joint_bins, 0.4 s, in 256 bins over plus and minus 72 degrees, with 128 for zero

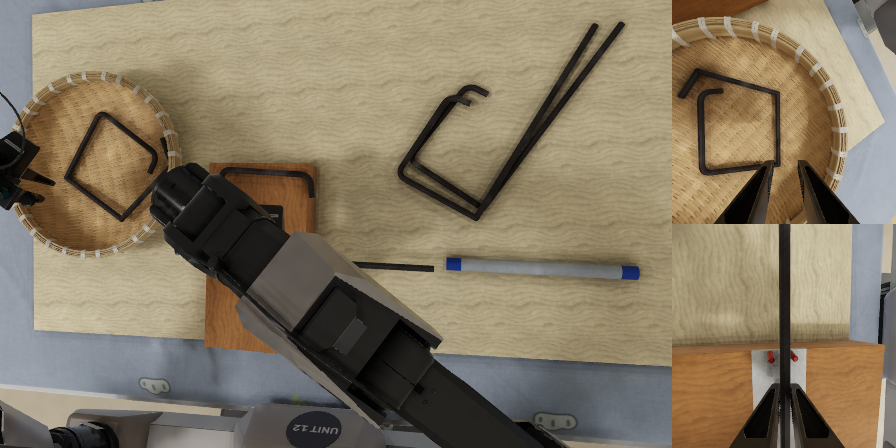R joints 54 137 -119 63 -4 146, 248 22 92, -18 9 -98, -98 6 19, 8. L joints 4 113 -95 60 4 128, 355 358 136, -14 10 -99, -82 55 17, 20. Camera 297 -206 736, 0 22 -98, -2 -97 -22

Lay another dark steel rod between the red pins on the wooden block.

128 129 131 124 127 129 72 128 128 128 128 128 128 56
